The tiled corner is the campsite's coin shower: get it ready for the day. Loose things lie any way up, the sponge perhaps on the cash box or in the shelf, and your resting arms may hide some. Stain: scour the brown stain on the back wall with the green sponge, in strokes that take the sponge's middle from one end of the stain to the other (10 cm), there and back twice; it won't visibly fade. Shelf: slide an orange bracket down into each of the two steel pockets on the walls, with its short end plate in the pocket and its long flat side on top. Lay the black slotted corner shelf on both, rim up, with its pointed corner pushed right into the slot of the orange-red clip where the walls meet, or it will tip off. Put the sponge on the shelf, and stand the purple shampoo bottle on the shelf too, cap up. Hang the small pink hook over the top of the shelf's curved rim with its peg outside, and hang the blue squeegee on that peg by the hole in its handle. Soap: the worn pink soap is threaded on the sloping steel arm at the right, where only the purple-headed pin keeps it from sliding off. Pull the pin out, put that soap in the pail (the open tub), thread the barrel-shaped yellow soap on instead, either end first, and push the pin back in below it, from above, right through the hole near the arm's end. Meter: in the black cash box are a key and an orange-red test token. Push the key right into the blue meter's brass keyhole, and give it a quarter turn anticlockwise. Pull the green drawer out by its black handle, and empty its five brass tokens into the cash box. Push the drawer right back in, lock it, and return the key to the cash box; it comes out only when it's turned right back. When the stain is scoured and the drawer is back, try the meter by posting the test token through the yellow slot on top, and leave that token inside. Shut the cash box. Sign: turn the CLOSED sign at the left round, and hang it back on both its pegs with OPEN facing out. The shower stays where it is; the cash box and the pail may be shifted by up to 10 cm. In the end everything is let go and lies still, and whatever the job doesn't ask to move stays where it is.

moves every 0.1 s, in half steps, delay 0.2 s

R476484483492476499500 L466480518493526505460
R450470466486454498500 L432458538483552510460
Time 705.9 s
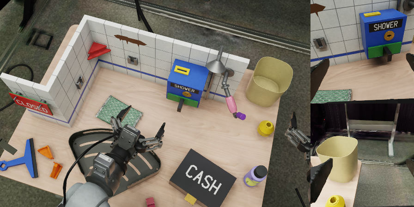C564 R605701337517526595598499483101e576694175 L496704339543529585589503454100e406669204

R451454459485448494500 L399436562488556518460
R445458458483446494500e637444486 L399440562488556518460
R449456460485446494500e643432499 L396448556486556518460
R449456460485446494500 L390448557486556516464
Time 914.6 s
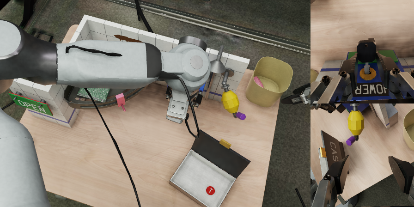C564 R582684339446583515570534563059e623572252 L521713348508597522404501529025e431611318

hold
hold
hold
L498502502
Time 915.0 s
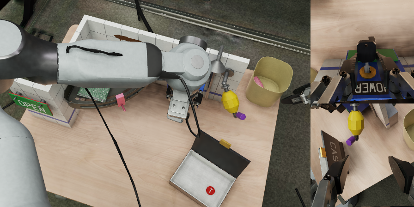C564 R582684339446583515570534563059e623572252 L521713348508597523404501529025e431611318

L499500506
L501500510
L504500514
L503500510
L503500510
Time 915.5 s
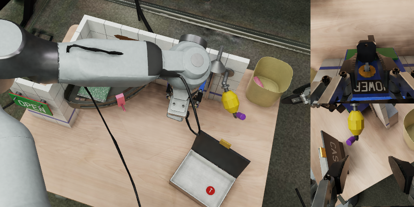C564 R582684339446583515570534563059e623572252 L521713350508597523404501529025e431611319

L503502512
L504502514
L503500512
L503502510
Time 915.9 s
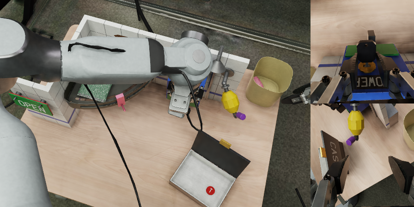C564 R582684339446583515570534563059e623572252 L522713352508597523404501529025e432611319

L503502510
L500500500
L500500500500500500490
hold
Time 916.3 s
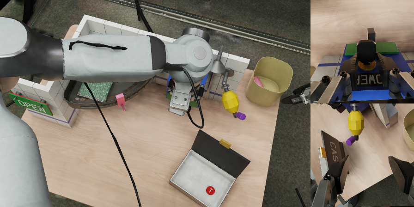C564 R582684339446583515570534563059e623572252 L522713352508597522404501529025e433611319

hold
hold
hold
L500500500500500500515
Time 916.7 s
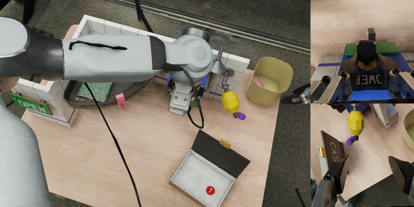C564 R582684339446583515570534563059e623572252 L522713352508597522404501529025e433611319

L500500500500500500515
L500500500500500500512
hold
hold
hold
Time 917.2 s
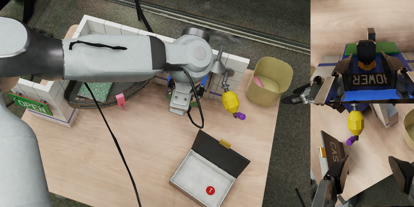C564 R582684339446583515570534563059e623572252 L522713353508597522404501529038e433611319

hold
L499482494508498497500
L501464488513498494500
L503464477531496488500
L509470477547492485500
L509490457547498485500
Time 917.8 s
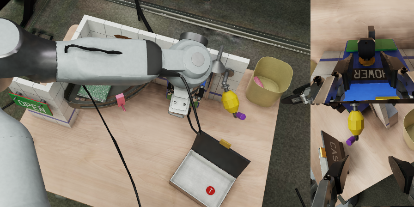C564 R582684339446583515570534563059e623572252 L522707354511592537403502525038e430611318

L508500461547504485500
L481524462543508491500
L461542462540512497500
L466538468518508502500
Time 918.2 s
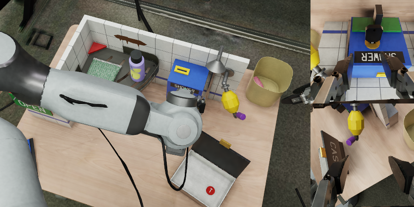C564 R582684339446583515570534563059e623572252 L524704351521573565404504526038e427614317

L481526478
hold
hold
hold
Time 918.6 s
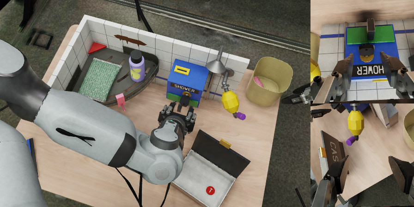C564 R582684339446583515570534563059e623572252 L520709346524564573405500531038e426618316

L501508510
L502514518
L502514520
L503510510
L503508508
L505508507
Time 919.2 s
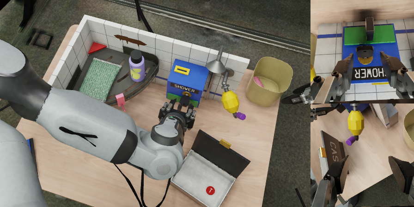C564 R582684339446583515570534563059e623572252 L520711349524564573405500531038e426619316

L503510512
L505510509
L503510512
L503506508
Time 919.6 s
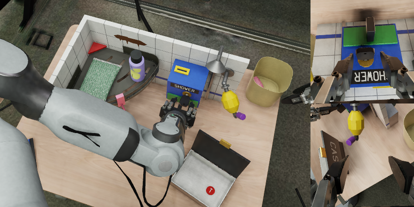C564 R582684339446583515570534563059e623572252 L521712351524564573405500531038e427619316

L500504502
hold
L502502498500500500462
L502500500500500500462
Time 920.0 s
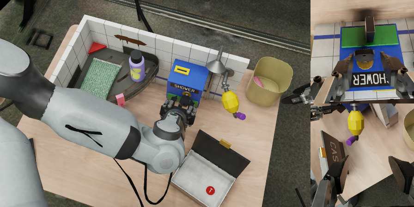C564 R582684339446583515570534563059e623572252 L521713353524564573405500531038e427620316

L500500500500500500474
L500500500500500500475
L500500500500500500475
L500500500500500500475
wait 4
L502500500493500479490
L502500500485500455490
L498500498482500448490
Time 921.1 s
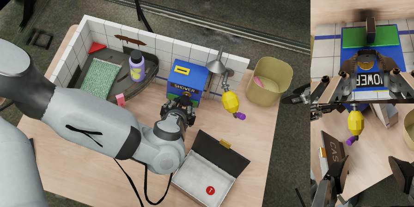C564 R582684339446583515570534563059e623572252 L522714352526564572405504531026e425620315

L498500500484498450490
L498500500484498450490e421530431
L496500500484498450490e432530431
L496500500484498450490
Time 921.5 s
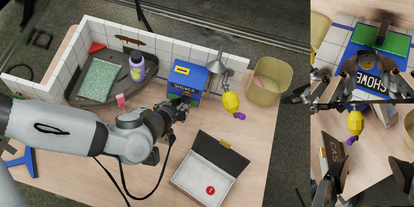C564 R582684339446583515570534563059e623572252 L522713352552557564416546528025e406623302

L496500500484498450490
L496500502484500450490
L496500502484500450490
L496500502484498450490
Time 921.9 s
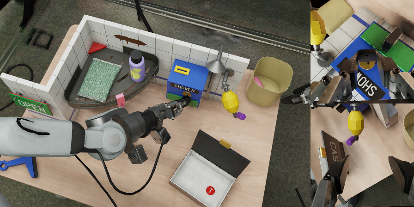C564 R582684339446583515570534563059e623572252 L523713352571540558440577520025e398628293

L496500502484498450490
L496502504484500451490e509552489
L497502506486500451490e515558492
L497500506487498457490
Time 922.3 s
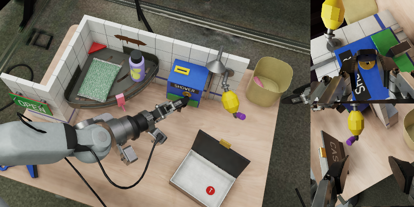C564 R582684339446583515570534563059e623572252 L523712351581521554469595510025e397634290

L498502504490498463490
L498500504490498465490
L498502504490498465490
L498502504494500481490
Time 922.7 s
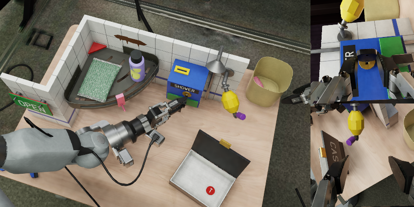C564 R582684339446583515570534563059e623572252 L523712351585498553503600499025e401645290

L498502504
hold
hold
hold
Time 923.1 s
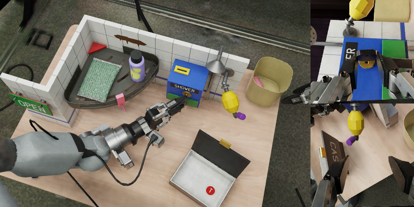C564 R582684339446583515570534563059e623572252 L522712352584492553512599496025e404648290

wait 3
L502500504503498510490
L502500504506498519490
L502498500504500514514
L500498498500502502514
L500498498500500500512
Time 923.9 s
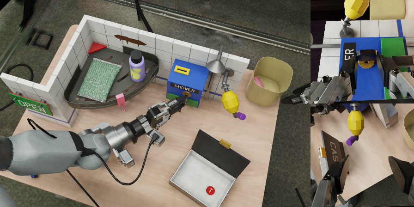C564 R582684339446583515570534563059e623572252 L523712352584498554503600499026e402646290

L500500498500500500505
hold
hold
hold
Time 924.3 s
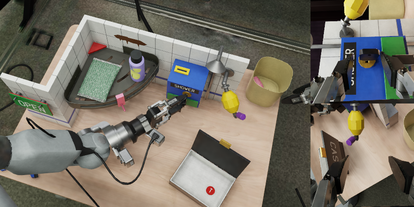C564 R582684339446583515570534563059e623572252 L523712352584498554504600499038e402646290

hold
L480500486
L461498472
L450480437486486484489
L453456405472474467489
L469454391461472460492
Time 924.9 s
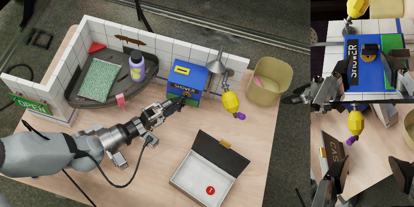C564 R582684339446583515570534563059e623572252 L517710349583496556506600498037e399644287

L473458406459468458500
L484472431455470461500e487524459
L492486451453472461500e492528463
L497490472453472461500
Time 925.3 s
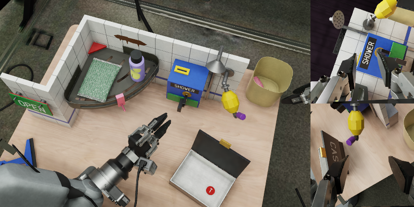C564 R582684339446583515570534563059e623572252 L509702332566493575536591477029e393645279

L504500481451474463500
L507504495452472465500
L514508502452472465500
L520514516452474465500e516542482
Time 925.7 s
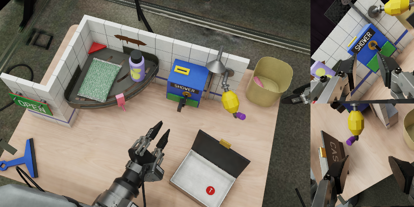C564 R582684339446583515570534563059e623572252 L507703328545510589567562459029e394652274

L521520528450474468500e518542482
L523526540450472470500
L530526549450472470500
L533528555450472472500
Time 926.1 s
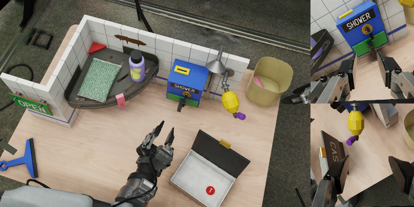C564 R582684339446583515570534563059e623572252 L509710332533533589584532457029e398659272

L533524561452472471500
L521508542476484483500e527528503
L507490523500496496500e509514493
hold
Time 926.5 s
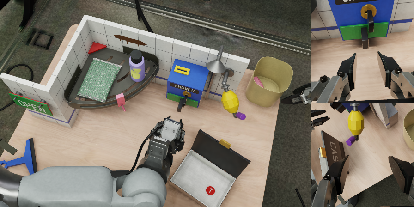C564 R582684339446583515570534563059e623572252 L515717341525558578595501468029e405666275

hold
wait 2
L506516517
L512528533
L508524533
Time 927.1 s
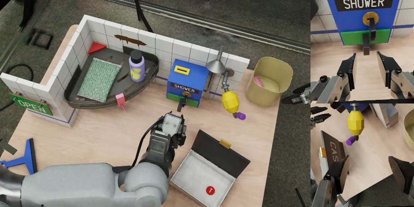C564 R582684339446583515570534563059e623572252 L516717342525558578595500469029e406667275

L505518528
L507516523
L505514522
L504510516
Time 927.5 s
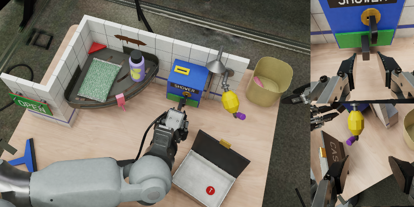C564 R582684339446583515570534563059e623572252 L518722348525558578595501469029e409669276

L504508514
L506506513
L504506514
L504508514
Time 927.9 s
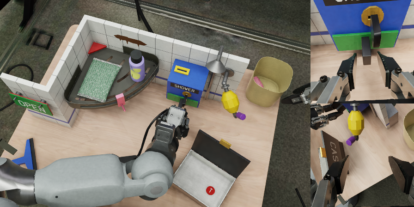C564 R582684339446583515570534563059e623572252 L519724351525558578595501469029e410670277

L503508512
L503504508
hold
L500498502500500498472
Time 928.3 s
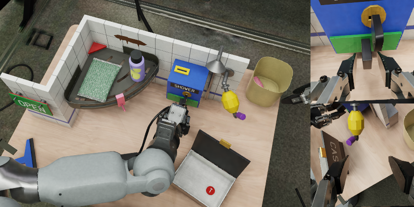C564 R582684339446583515570534563059e623572252 L519726353525558578595501469029e411671277

L500498500500500498472
L498500500500500500483
L498500500500500500489
L498500500500498500489
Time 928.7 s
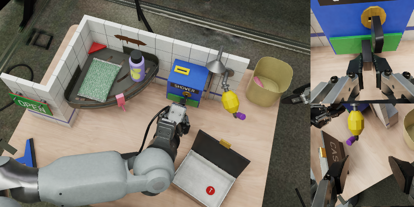C564 R582684339446583515570534563059e623572252 L520726353525557578595500469012e412671277

L498500500500498500489
hold
hold
hold
hold
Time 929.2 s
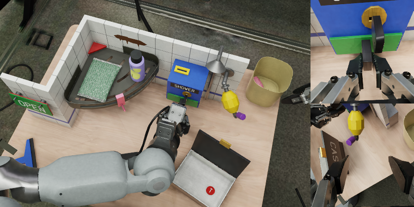C564 R582684339446583515570534563059e623572252 L519726353525557578595500469012e412671277

L500500496
L499500492
L496500486
L494500485
L494500487
L494500487
L494500485
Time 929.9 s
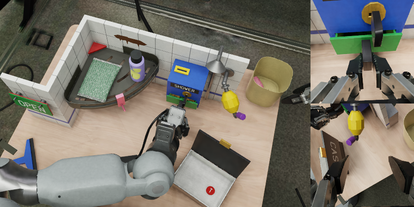C564 R582684339446583515570534563059e623572252 L519726351525557578595500470012e411671276

L496500486
L497500488
L494500487
L494500487
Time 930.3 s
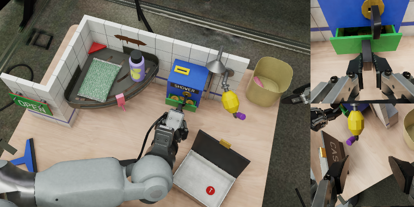C564 R582684339446583515570534563059e623572252 L518726349525557578595500470012e410670275

L496500486
L494500485
L494500487
L496500486
